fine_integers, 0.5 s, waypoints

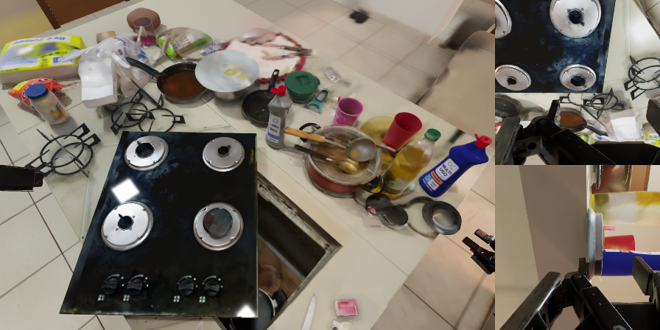R 407 -624 26, 78 62 -8, 6 5 100, 52. L 346 375 394, 46 -2 -89, 0 100 -2, 88. Camera 150 0 764, 54 2 -84, 4 -100 0
40736,-62437,2608,8481,17674,16256,5200,34648,37541,39444,-76,26603,-294,8800

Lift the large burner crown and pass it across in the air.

44057,-60515,1045,7596,17347,17379,5043,34648,37541,39449,-75,26602,-293,8800
